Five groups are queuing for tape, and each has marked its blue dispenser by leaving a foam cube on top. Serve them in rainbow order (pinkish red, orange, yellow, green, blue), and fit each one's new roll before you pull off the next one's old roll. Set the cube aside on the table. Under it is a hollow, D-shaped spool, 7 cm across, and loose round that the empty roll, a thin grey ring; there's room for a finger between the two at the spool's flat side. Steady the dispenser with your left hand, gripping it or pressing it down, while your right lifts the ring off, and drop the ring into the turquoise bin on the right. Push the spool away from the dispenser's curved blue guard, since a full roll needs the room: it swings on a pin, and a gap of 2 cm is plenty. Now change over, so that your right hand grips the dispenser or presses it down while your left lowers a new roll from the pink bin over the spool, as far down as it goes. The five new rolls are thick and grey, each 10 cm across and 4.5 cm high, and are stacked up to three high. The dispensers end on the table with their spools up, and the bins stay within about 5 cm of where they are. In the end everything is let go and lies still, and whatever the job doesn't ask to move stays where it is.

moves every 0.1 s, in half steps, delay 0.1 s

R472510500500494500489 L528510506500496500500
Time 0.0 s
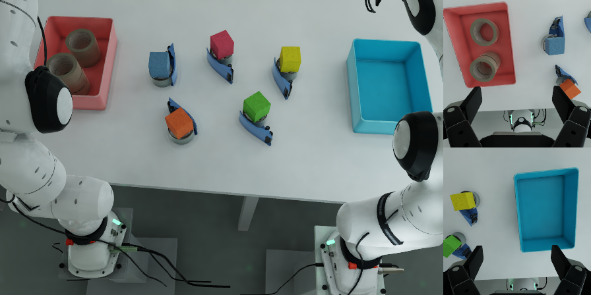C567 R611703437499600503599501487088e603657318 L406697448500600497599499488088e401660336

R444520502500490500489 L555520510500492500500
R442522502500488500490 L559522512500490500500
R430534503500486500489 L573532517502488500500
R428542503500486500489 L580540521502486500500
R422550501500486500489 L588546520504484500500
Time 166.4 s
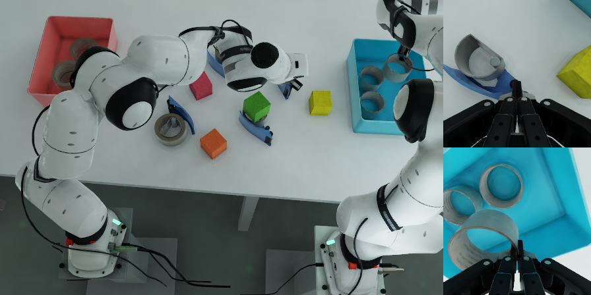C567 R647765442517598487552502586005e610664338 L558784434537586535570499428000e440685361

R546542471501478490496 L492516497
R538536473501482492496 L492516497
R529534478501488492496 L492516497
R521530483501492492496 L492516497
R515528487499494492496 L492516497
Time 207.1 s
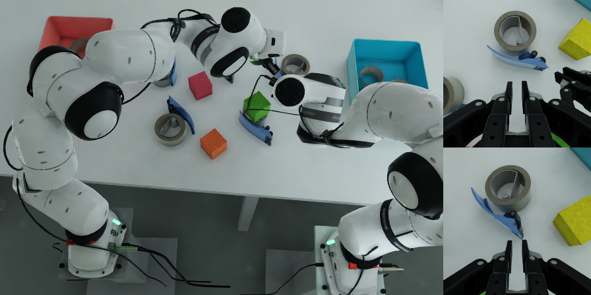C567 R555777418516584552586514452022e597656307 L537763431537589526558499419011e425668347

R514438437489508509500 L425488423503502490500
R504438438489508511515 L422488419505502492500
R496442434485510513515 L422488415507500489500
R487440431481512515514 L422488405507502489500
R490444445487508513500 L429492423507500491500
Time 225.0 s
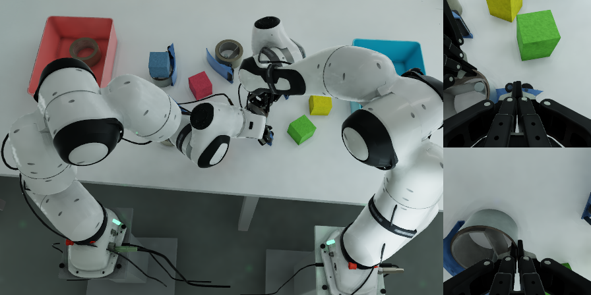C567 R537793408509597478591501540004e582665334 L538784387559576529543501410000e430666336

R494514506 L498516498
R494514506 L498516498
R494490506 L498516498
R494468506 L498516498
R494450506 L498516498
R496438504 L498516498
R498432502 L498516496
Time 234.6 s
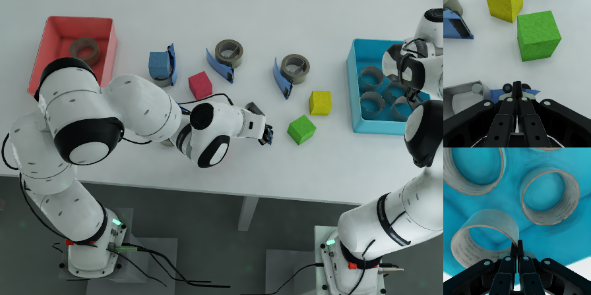C567 R655779412522597486560498580004e609658321 L538784388559575529543501410000e430666336

R504504500 L496516494
L496516494
R496502502 L496516494
R494500502 L496516494
R496500504 L496516494
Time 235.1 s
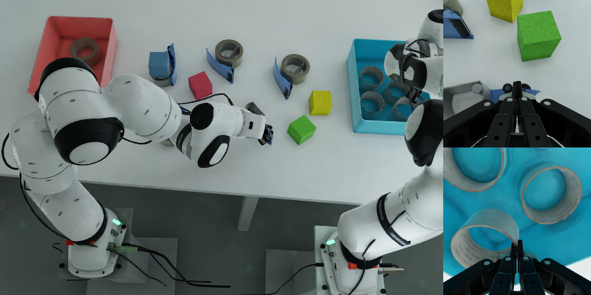C567 R656779412520597486559499581004e609658321 L538784388559575529543501410000e430666336

R496498504 L496516494
R498498504 L496516494
L496516494
L496516494
L496516494
R498498502498500500516 L496516494
R500498502498500500516 L496516494
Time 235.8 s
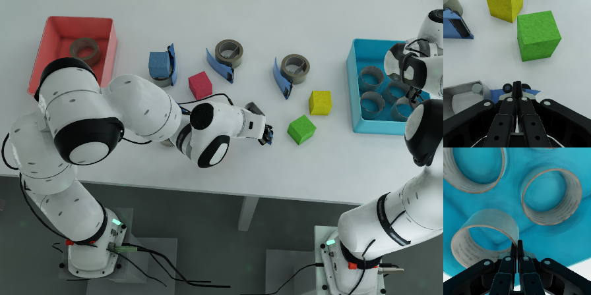C567 R656779412519597487559499581004e609658321 L538784388559575529543501410000e430666336

R500500500498500500516 L496516494
L496516494
L496516494
L496516494
L496516494
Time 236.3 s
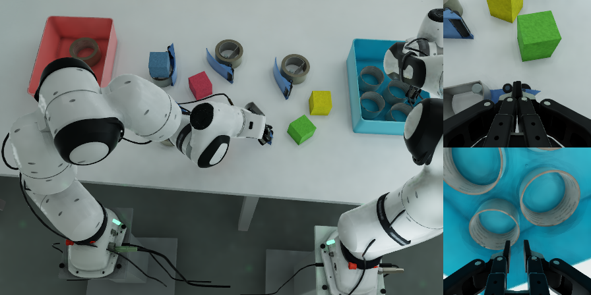C567 R656779413520597486559500581020e609658321 L538784388559575529543501410000e430666336

L496516494
L496516494
L496516494
L496516494
R500470500 L496516494
R500440500 L496516494
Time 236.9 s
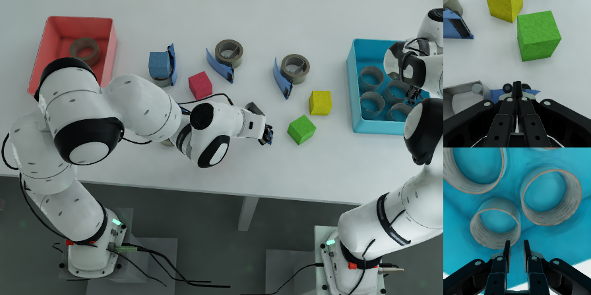C567 R656779412519597486559500581020e609658321 L538784388559575529543501410000e430666336

R474426500502504500500 L496516494
R448420495504506500500 L496516494
R429426491504508500500 L496516494
R415444486504512500500 L496516494
R409458482504514498500 L496516494
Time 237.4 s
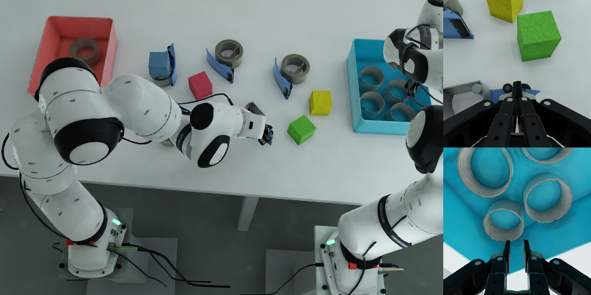C567 R649769413519597484560502580020e609657318 L538784388559575529543501410000e430666336

R407470482504516498500 L496516494
R402480480506516498494 L496516494
R400488481506516498494 L496516494
R400490477506516500494 L496516494
R400494473506516500500 L496516494
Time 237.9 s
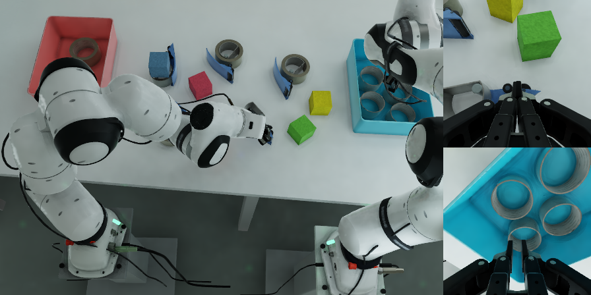C567 R632765414519597482565501576014e608656314 L538784388559575529543501410000e430666336

R400494473506518500500 L496516494
R402494470506518500500 L496516494
R402496472504518500493 L496516494
R404496472504516500493 L496516494
R406498474506516500494 L496516494
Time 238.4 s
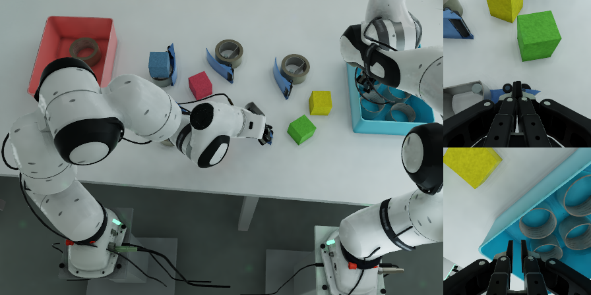C567 R612765412517597481570502571010e606656313 L538784388559575529543501410000e430666336

R408500476506518498500 L496516494
R408502476506518498500 L496516494
R408504476504518498500 L496516494
R410506478504518498493 L496516494
R410510480504518498493 L496516494
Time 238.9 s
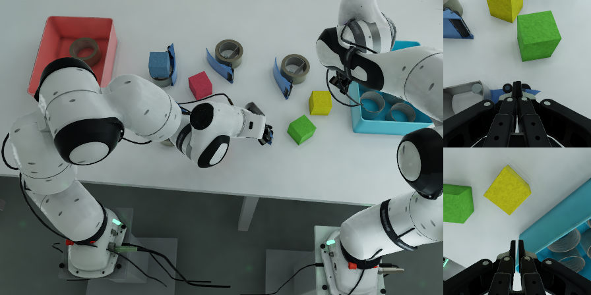C567 R593765410515597481575502566006e603656313 L538784388559575529543501410000e430666336

R413512484504518498494 L496516494
R413516488502518496500 L496516494
R411516492502518496500 L496516494
R412516498502518496500 L496516494
R410516502502518496500 L496516494
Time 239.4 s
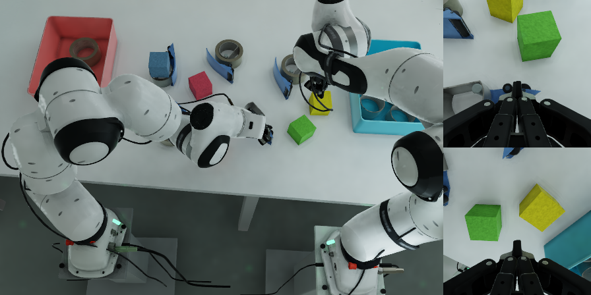C567 R575767407513597480580502561000e600657315 L538784388559575529543501410000e430666336

R410516504504518496500 L496516494
R410516504504518496500 L496516494
R408518504504518496500 L496516494
R408518506504518496500 L496516494
R408520508504518496500 L496516494
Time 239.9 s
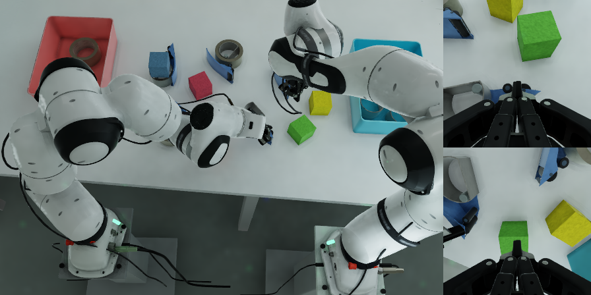C567 R557770405512597478584502555000e595658320 L538784388559575529543501410000e430666336

R408522508504518496500 L496516494
R408524508504518498500 L496516494
R408526508504518498500 L496516494
R412530510504518498500 L496516494
R421532511506518498500 L496516494
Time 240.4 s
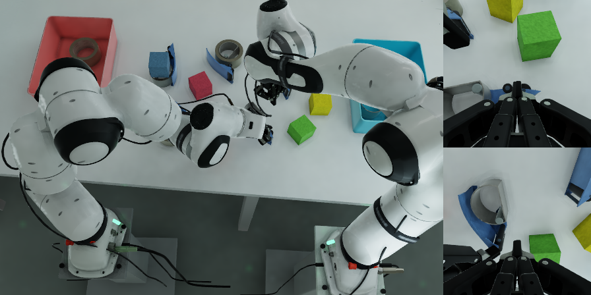C567 R539774404511597477587502549000e588660325 L538784388559575529543501410000e430666336

R433532512506516498500 L496516494
R445528514506516498500 L496516494
R459520513506514498500 L496516494
R473520514506512500500 L496516494
R483520513506510500500 L496516494
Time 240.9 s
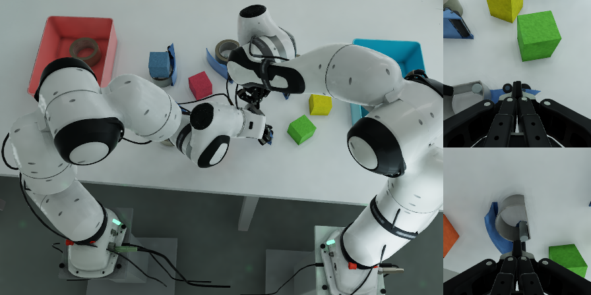C567 R528779404511596476589501545000e583663331 L538784388559575529543501410000e430666336

R489520513506510500500 L496516494
R491520511506510500500 L496516494
R491520511506508500500 L496516494
R491520511506508500500 L496516494
R491522509506508500500 L496516494
